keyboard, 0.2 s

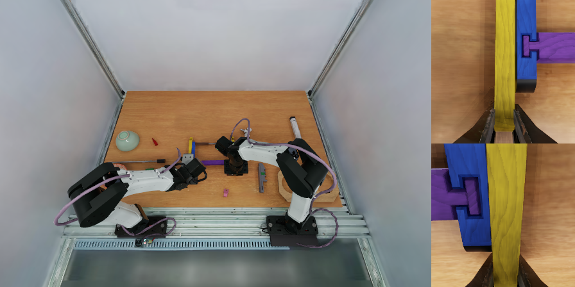R 90 844 332, 3 100 0, 100 -3 0, 14. L -125 838 329, 0 87 50, 100 0 1, 14. Camera 858, 0 86 51, 100 0 0

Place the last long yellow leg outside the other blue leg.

R> a1 f1 x14 L> x14
